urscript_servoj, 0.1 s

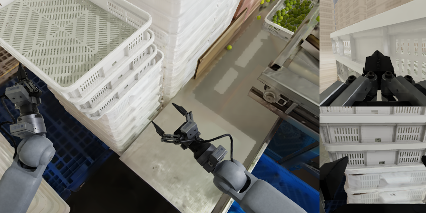R joints 18 43 -66 109 76 15 0, 517 111 560, 44 89 6, 90 -44 0, 97. L joints 79 -40 -58 -122 -43 8 -41, 479 593 657, 78 55 31, 58 -82 0, 0. Camera 181 2 1263, 44 16 -88, 33 -94 0
servoj([0.3074, 0.7512, -1.1604, 1.9064, 1.3233, 0.2668, -0.0011]) # right
rq_move(4) # right
servoj([1.3758, -0.6930, -1.0100, -2.1226, -0.7556, 0.1465, -0.7085]) # left
rq_move(255) # left

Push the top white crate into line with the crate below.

servoj([0.2495, 0.6903, -1.1477, 1.9216, 1.2836, 0.2665, -0.0039]) # right
rq_move(2) # right
servoj([1.3148, -0.6773, -0.9394, -2.0944, -0.7480, 0.1459, -0.7290]) # left
